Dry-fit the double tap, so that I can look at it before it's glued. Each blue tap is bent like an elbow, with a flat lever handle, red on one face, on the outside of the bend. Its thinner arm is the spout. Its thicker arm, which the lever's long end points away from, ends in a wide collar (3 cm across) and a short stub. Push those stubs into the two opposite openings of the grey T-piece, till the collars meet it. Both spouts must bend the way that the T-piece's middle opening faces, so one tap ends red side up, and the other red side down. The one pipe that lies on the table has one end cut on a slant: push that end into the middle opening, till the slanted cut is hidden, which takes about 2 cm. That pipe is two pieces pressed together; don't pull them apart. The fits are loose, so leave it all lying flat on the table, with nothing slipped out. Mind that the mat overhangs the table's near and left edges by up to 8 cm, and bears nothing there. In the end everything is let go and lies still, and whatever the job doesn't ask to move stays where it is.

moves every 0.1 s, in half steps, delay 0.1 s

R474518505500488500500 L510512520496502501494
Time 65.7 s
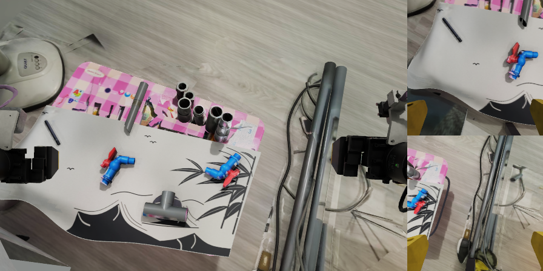C566 R576632298502587548600500495094 L417655304502589546600499498094

R451534509500474500500 L522524543494504499494
R439540512502468502500 L527532554492506500500
R431534513506464501493 L526536560492504500494
R428530516511462502493 L522532561492502501494
R427528514511462502495 L519526559494500501500
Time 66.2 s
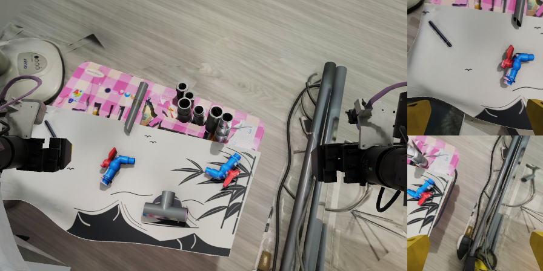C566 R568641299495589545600501509090 L422661311505591540600498492086

R425530514511460502495 L518524564494500503493
R423530513511460504500 L519520568494500503494
R423530513511460504500 L519518566494500503500
R422530509511460504500 L521522567494502503494
R420530507513460504500 L520524563494502503494
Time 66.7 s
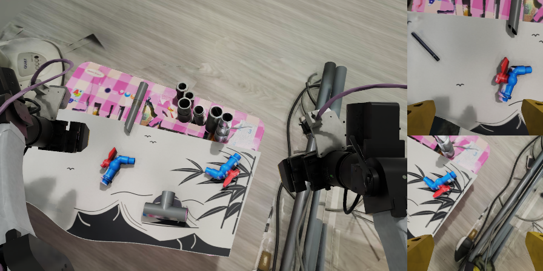C566 R554651300483589543594502533084 L428668322506594534599498488078

R420530505511460504500 L522524563494502503500
R419530501511460506493 L526526560494502501493
R419530501511460506493 L530528559494502501493
R418534499509462506500 L529530556494500503500
R418534497509460506495 L533534555493502503494
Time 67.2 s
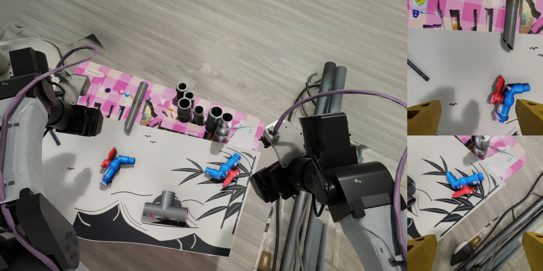C566 R539661300472588539584502555078 L434675333507595529599498485067

R416536498509460506495 L534534552493502503494
R418540495507460507500 L534534552494502503500
R417542491505460507500 L536536550493502503493
R417542489505460507500 L536536550493502503493
R417540489505460507500 L534536552493502503500
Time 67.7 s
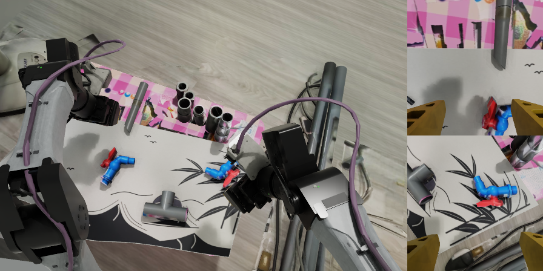C566 R524670297462586533568502573073 L442682343506597524598499481058

R416542486505460507492 L536540548490502502494
R417542481505458507492 L537542544488502502494
R421542479505460507500 L538542540488502502500
R420542477505458507500 L539542533486502503493
R420542475505458507500 L537542532486502503493
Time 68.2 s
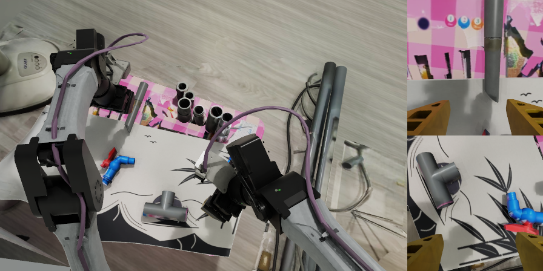C566 R510680293454586524549502587066 L449690355505598521597500477050

R422542474505460507500 L534540530486502503500
R428540473506462509493 L523540514488500502500
R436534474504466509493 L514536499488498502500
R447528478503470507495 L506530491490498502500
R453522480503474507500 L503526493492498501500
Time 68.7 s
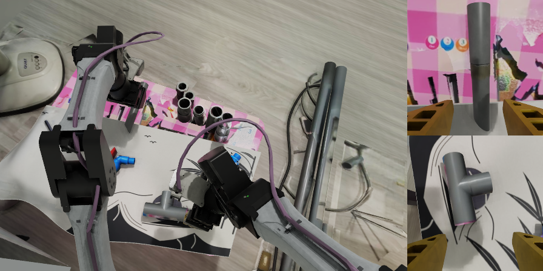C566 R497689289449585514529501596060 L455696361505598518597499475045

R466514484501480506500 L503526493492498500500
R472514483499482504500 L503524493492498500500
R477514484499484504500 L503522493492498501500
R477516484499486504500 L503518493494498501500
R479516484499486504500 L503514495
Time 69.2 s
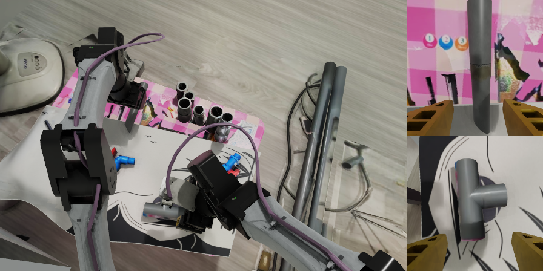C566 R493693287446584511520500598059 L455697360505598517597499475045

R481514483498488502500 L503514495
R487516486496490503500 L503514495
R490518488496492503500 L503514495
R494518489496492503500 L503514495
R494512489496494503500 L503514495
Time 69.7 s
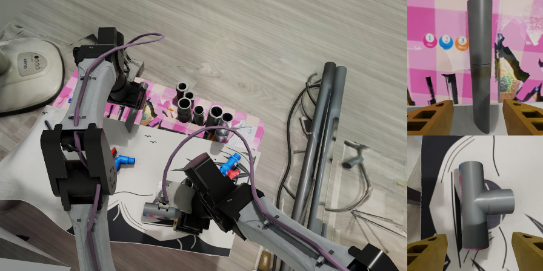C566 R491695286445583510517499599059 L455697360505598517597499476045

R494506489496494503500 L503514495
R494504489496494503500 L503514495
R494504489496494503500 L503514495
R496504489496494501500 L503510495
R496504489496494501500 L501504496
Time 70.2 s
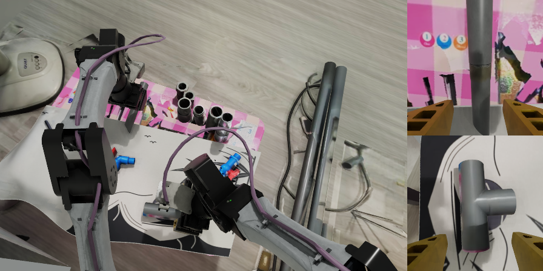C566 R491696286445583510516499599059 L455699360505599515597499476045

R496504489496494501500
R496504489496494501500
R496504489496494501500
R496504489496494501500
R496504489496496501500
R496504491
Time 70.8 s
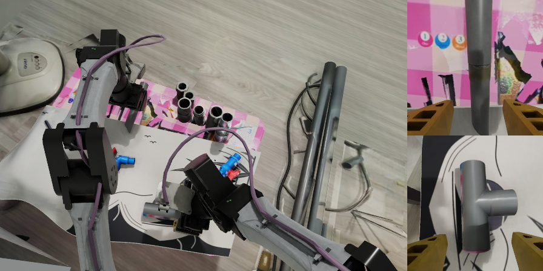C566 R490696286445583509515499599059 L455699360505599515597499476045

R499502492
R501502494
R501502496
R501502496
R501502496
R501502496
R501502496
R501502496
R501502496
R501502496
hold
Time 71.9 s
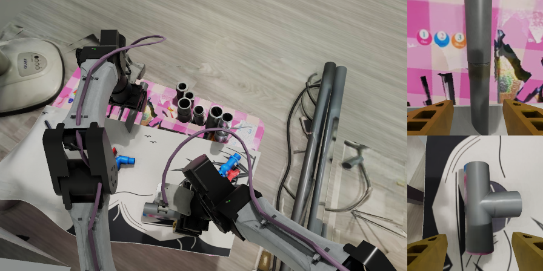C566 R490696285444583508514500599059 L455699360505599514597499476045

hold
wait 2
R498518502 L502516502
R496530503 L502528502
R495538505 L502538502
R491532508 L503538506
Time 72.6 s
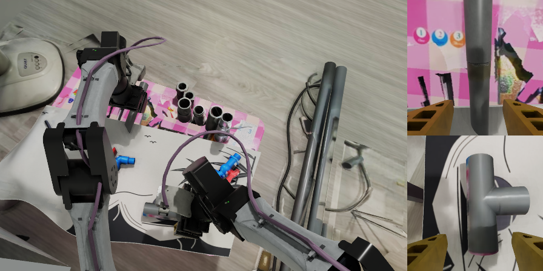C566 R491699284446584506514502599059 L455701359505599514597498476045

R488516512505500505500 L502528510
R488510514505500505500 L502526512
R488508514505500505500 L504528509
R490512512505500505500 L503532506
R494510509 L503530504
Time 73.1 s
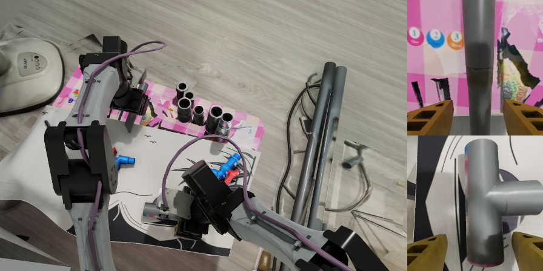C566 R490704284446584505514502599059 L455704359505599515597499476045

R494510509 L503532504
R492510512 L503532504
R492508512 L503530504
R494504509 L502526502
R494500509 L503520504
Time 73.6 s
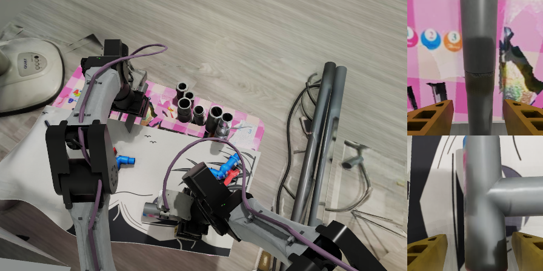C566 R490707284445584505514502599059 L455707359505599515597499476045

R494496511 L503518504
R494498509 L502518502
R496498509 L503516504
R496498509 L502516502
R496498509 L502516502
R496498509 L502516502
R496498509 L502516502
R496498509 L502516502
R496498509 L502516502
R495498507 L502516502
R497498507 L502512500
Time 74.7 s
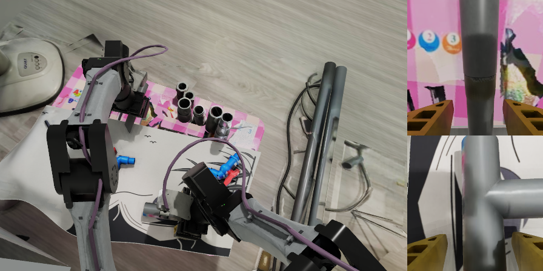C566 R490707285445583506513501599059 L455708360505599515597499476045

R499498504 L502506500
R499498504
hold
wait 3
R500500502500500500460 L500500500500500500460
R498498502500500500460 L500500500500500500460
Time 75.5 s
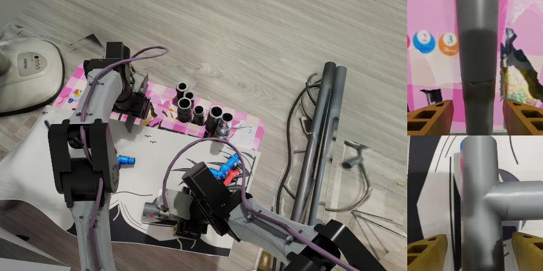C566 R489707285444583507513501599050 L455709360505599515597499476035

R498498502500500500460 L500500500500500500475
R498498502500500500467 L500500500500500500477
R498498502500500500466 L500500500500500500477
R498498502500500500466 L500500500500500500477
R495488517500498500490 L502478498500498500490
R490478532500494500490 L505456495
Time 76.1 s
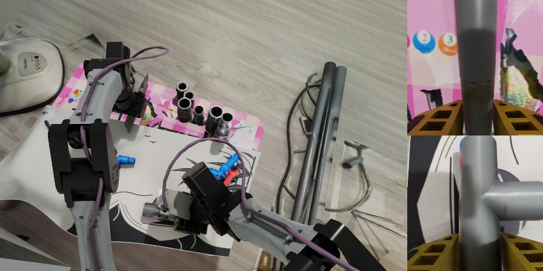C566 R489707285444583506513501599034 L455709360505599515597499476024

R480478557500488500490 L517454482500492500490
R476482576502484502490 L529454472502490500490
R482492554500484500490 L528454474504492499490
R486500545500482498490 L535454469506490499490
R486502541498480498490 L537456471508488499490
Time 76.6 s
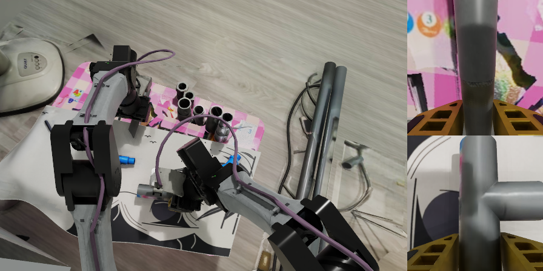C566 R485705298444583505509500600034 L459709355504599511598499480024

R483506540498482500490 L540456464510484500490
R490510532500486500490 L544454465512484500490
R500506508498490500518 L545456469512484500490
R500500498498492500518 L541458472512482500490
R503500493498496500517 L537462479514484499490
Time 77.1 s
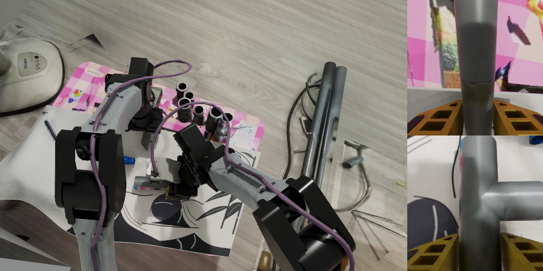C566 R482707304444583500501501600042 L468709345503599510599499486024

R501498496 L532466484514484499490
R502498498 L523474492514488499490
L518480497512490500490
R518480499 L509478496512494500490
R532460498 L506480491510496498490
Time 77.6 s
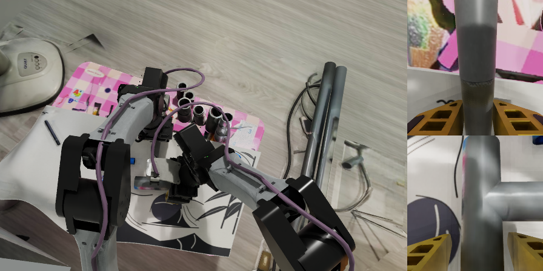C566 R482707304443582499500501600051 L474709340501599513600500493024

R553450498499498506500 L505482485506498499490
R559440499501498514500 L505484483
R554442494503498518500 L505484485
R546458487501496516507 L504484487
R535470481499494516507 L502484489
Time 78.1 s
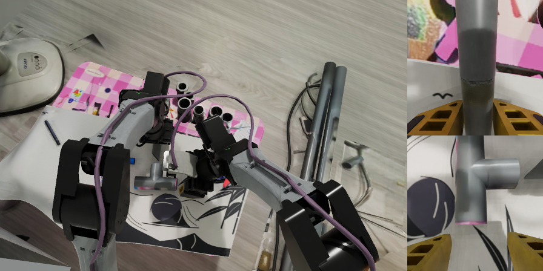C566 R492701306439580500503501600052 L475709339501599516600500494024

R528474485499494515500 L502484489
R523474483501494514500 L502484491
R520472488502496512500 L501484494
R518472486502496512500 L501484496
R516472489502496510500 L501484496
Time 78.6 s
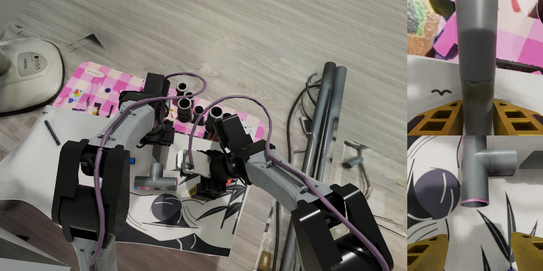C566 R497699305434575499501503600057 L475709338500599516600500494024

R516474489502496510500 L501484496
R516478489501496508500 L501484496
R512480486501496506500 L501484496
R508482486 L502484498
R503484485 L502484500
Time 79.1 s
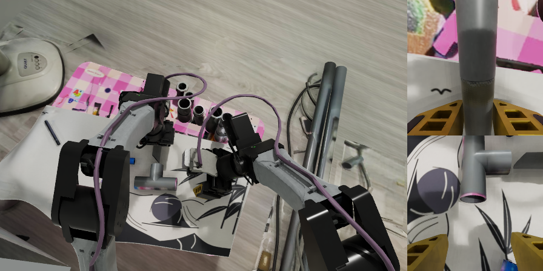C566 R500698306431573499500502600057 L475709337500599516600500494024

R504484487 L500486502
R504484487 L501488506
R504484487 L501488508
R504484487 L501488508
R504484487 L501488508
R504484487 L501488508
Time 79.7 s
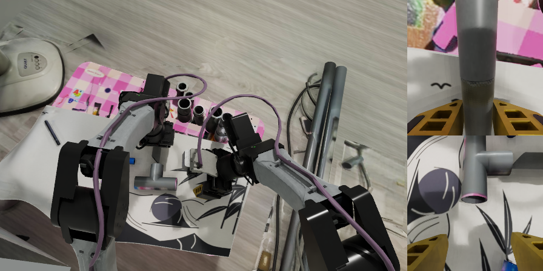C566 R500697305431572498500502600057 L475708336500599514600501494024

R502486489 L501488508
R503492493 L501488508
R501500496 L501488508
R502504498 L501490508
R502504498 L501494506
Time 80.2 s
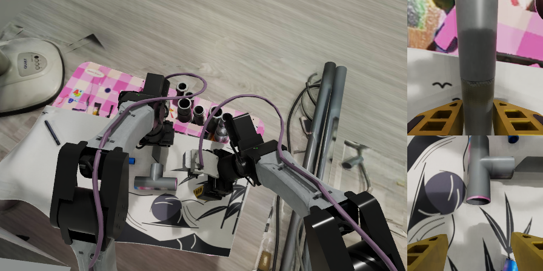C566 R500695304430572498499501600057 L475708337500599515600500494024

L501496506
L501496506
L501496506
L501496506
L501496506
L501496506
L501496506
L501496506
L499496506
L499498504
L504498499
L507498493
L512498488500502498490
L511500482
L510506476496502499490
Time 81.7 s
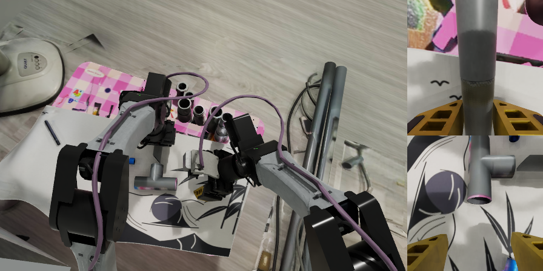C566 R500696304430572498499502600057 L476706336501599516600500494024

L507510472
L505512471494502501490
L504510469
L500510469
L499510472496500501490
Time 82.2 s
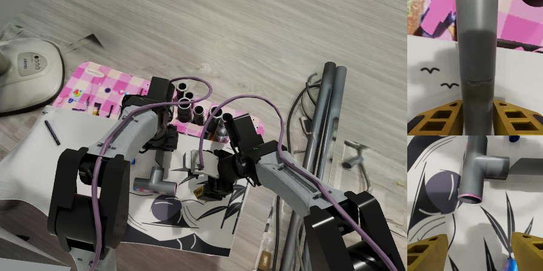C566 R500696304430572498499502600057 L478706332501599515600500492024

L496510480
L497510482
L496512480496498501490
L496512476494496501490
L496510476494496501490
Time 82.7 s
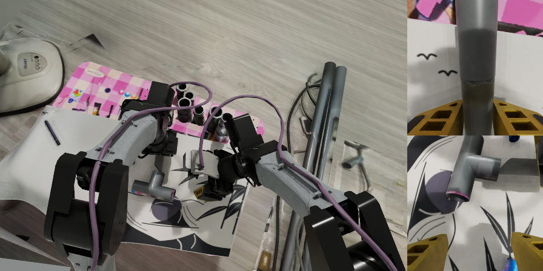C566 R500696304430572498499502600057 L477706329501599514600500493024

L496510478
L497510482
L497510486
L497510486
L497510486
L497510486
L497510486
L497510486
L498508488
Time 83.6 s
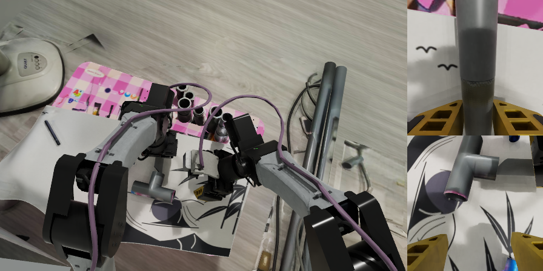C566 R500696304430572498499502600057 L477707328501599513600500494024

L499506492
L499502496
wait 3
L506502497500508500490
L511502496500514500490
L515502495500522502490
L517502495500526502490
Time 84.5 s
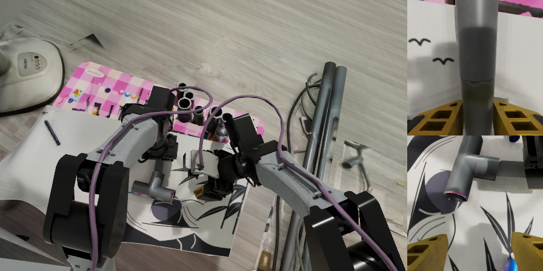C566 R500696304430572498499502600057 L478708326500599511600500492024

L515500495500528502490
L514502497501528504490
L514502497500528502490
L512502498500528502490
L508502499500520502490
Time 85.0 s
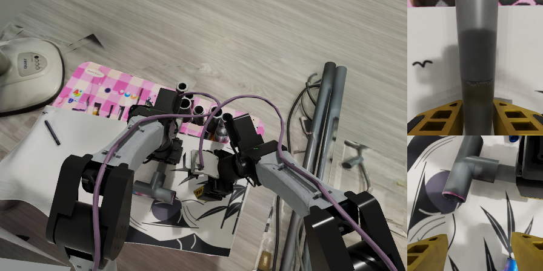C566 R500696304430572498499502600057 L481708325501599511597502477024

L504502499500514502490
L502502500500508500490
L500502500500506500490
hold
hold
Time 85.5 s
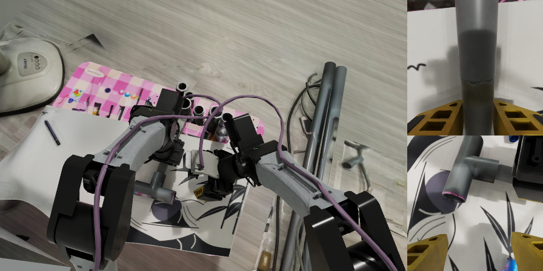C566 R500696304430572498499502600057 L481708325501599510596502472024

L504502497500508500490
L507502495500512502490
L509502492500514502490
L509502492500514502490
L502502491498510502490
L500502490498508500490
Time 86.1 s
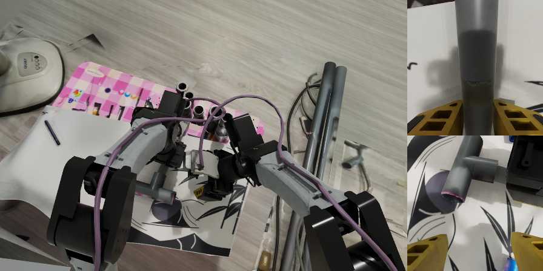C566 R500696304430572498499502600057 L482708323501599510594503467024

L495502487498506500490
L494502481
L495502483
L493502485498502500490
L496502491
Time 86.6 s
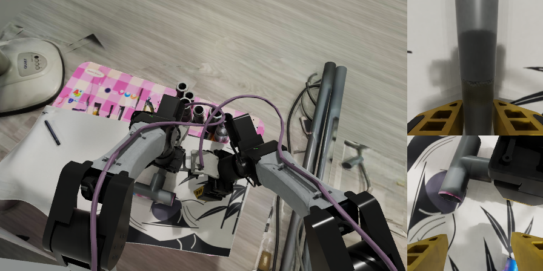C566 R500696304430572498499502600057 L482708320501600509594503465024

L497502496
hold
hold
hold
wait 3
R520490521499516506500 L495502497498494500490
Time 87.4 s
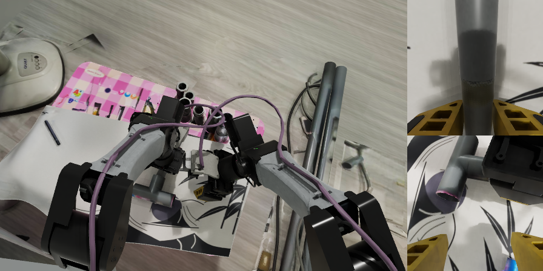C566 R500696304430572498499502600057 L482708319501600509593503464024

R542480541500532510500 L493504497498488498490
R538480540500530510500 L493504497498488498490
R540462547503536514500 L493502493498486500490
R539446556507540517500 L488502490498486500490
R529450543507532515500 L488502490498486500490
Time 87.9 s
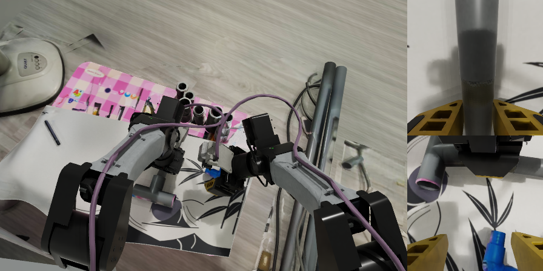C566 R508696309429570508516505599057 L482708319501600509594502466024

R538448550507536517500 L489502494498488500517
R545446553508540519500 L491502498498490500517
R534454540505532517500 L491502498498492500516
R545446544508536519500 L491502498498492500500
R550440548510538520500 L491502498498494500500
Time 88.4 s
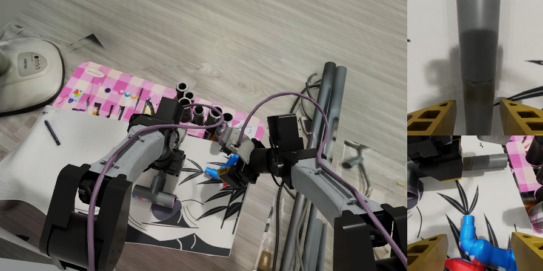C566 R518692317428564525538507592057 L481708319501600509595502469039

R542448537510532519500 L491502498498494500500
R550442539510536520500 L493478495498494500500
R555438540510538522500 L495454493498494500500
R545444532510530519500 L495452495
R553436535510534520505 L517442503506500497500
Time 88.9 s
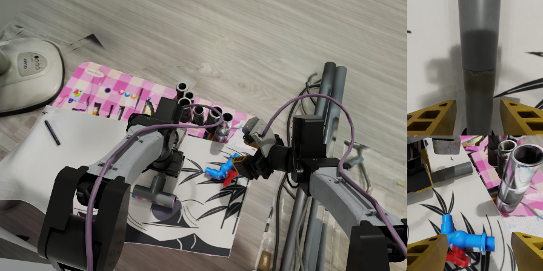C566 R528687322429557541557512581057 L481706317501600507595502469039

R557432534511536524500 L540444505511504494500
R559434530511538526500 L566456504513512491500
R556436528511536526500 L587466506518516488500
R546436528511532524500 L596474512520518488500
R527444523512522518500 L568482516516510489500
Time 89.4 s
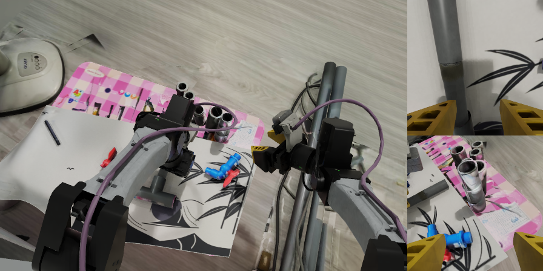C566 R540681326434549557572520566062 L490698316504599513592501461039

R526444519512522518500 L569484519518510488506
R530444517512522520500 L576482522522512486506
R538442515510526522500 L592482523524516485500
R532446516511520516500 L579484520522514486500
R531442514514520518500 L579484521522512486500
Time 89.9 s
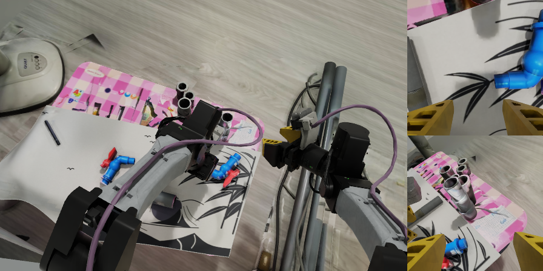C566 R547677327438542566578530555062 L504697316512597520586500449044

R535440512514522522500 L584484523521512484500
R543438510513526524500 L590486524523516483500
R550428507514530530500 L590492522522516486500
R556418504517532535500 L580498525520512486500
R557416499517532537505 L556508528514506489500
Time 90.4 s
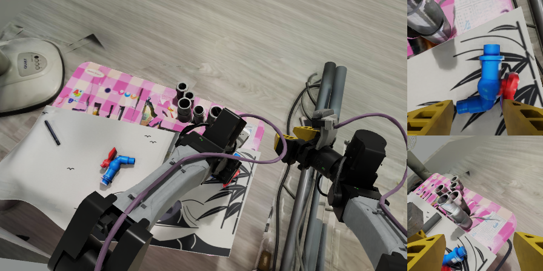C566 R554673328443533575580542542062 L518694316522593529580500440044

R553416498519528535505 L538516529509502492500
R542420498518524529500 L524518528505500495500
R527432501518516519500 L519514523
R520438500517512515500 L518508521
R520444498517510513500 L516504519
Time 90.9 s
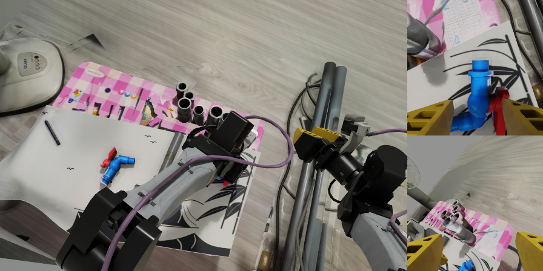C566 R563665326451521585577556531066 L522696318525592531578500438044

R524448496515512513500 L516504519
R521448494516512511500 L516506519
R518448497516510509500 L516506519
R518448497516510507500 L516506519
R518450497516510507500 L516506517
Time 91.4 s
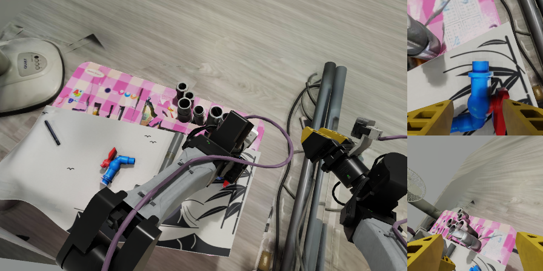C566 R566663325454515587573563527066 L522696318525592531578500438044

R516452497515510505500 L516506517
R512458498515508501500 L513504516
R508460500514506499500 L511500514
R506462501514506497500 L511500514
R506464501514504497500 L510500512
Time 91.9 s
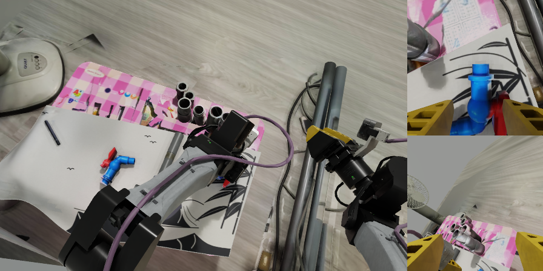C566 R568661324455513589570566526066 L523696318525592531578500438044

R506466501513504495500 L510500512
R506466501513504495500 L510500512
R506466501513506495500 L510500512
R506466501513506495500 L510500512
R507468503513506495500 L508500511
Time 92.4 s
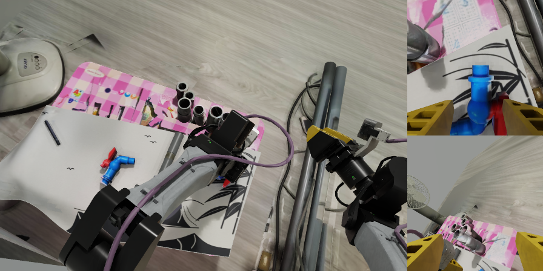C566 R568661324455512588570567526066 L523696319526591532578500438044

R507466503513506495500 L505500507
R507468503513506495500 L503500504
R507468503513506495500
R507468503513506495500
R507468503513506495500
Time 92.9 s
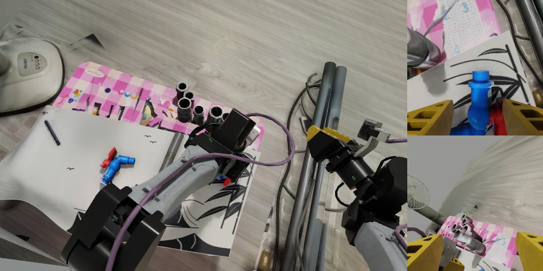C566 R568660324455512589570567526066 L524696320526591532578500438044

R507468503513506495500
R507470503513506495500
R507470503513506495500
R507470503511506496500
R507470503511506496500
R507470503511506496500
